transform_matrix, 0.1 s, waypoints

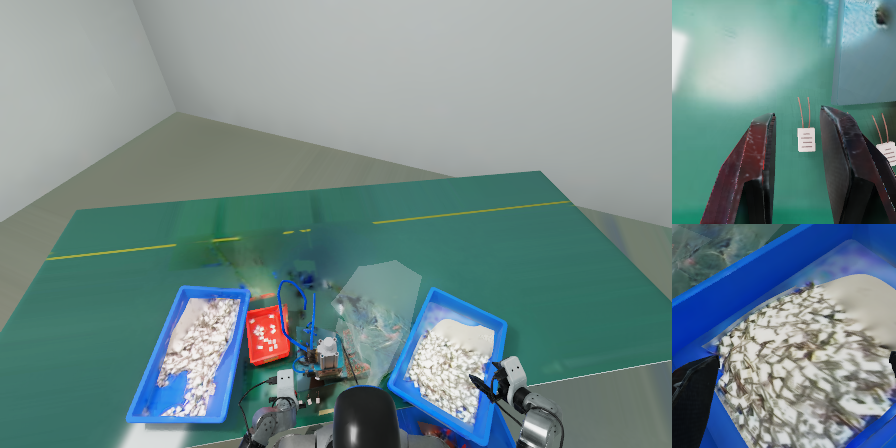R 205 -364 214, 71 37 -60, 40 -91 -9, 82. L 171 196 44, 47 7 -88, 15 -99 0, 18. Camera -49 69 1094, 67 -1 -74, 1 -100 2
right matrix: 0.582 0.396 0.710 0.205 0.171 -0.913 0.370 -0.364 0.795 -0.094 -0.599 0.214; gripper: 0.082
left matrix: 0.867 0.151 0.475 0.171 0.135 -0.988 0.069 0.196 0.480 0.004 -0.877 0.044; gripper: 0.018

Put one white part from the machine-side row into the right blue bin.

right matrix: 0.574 0.395 0.717 0.206 0.171 -0.914 0.367 -0.365 0.801 -0.088 -0.593 0.217
left matrix: 0.878 0.151 0.453 0.162 0.137 -0.989 0.063 0.191 0.458 0.007 -0.889 0.039; gripper: 0.017
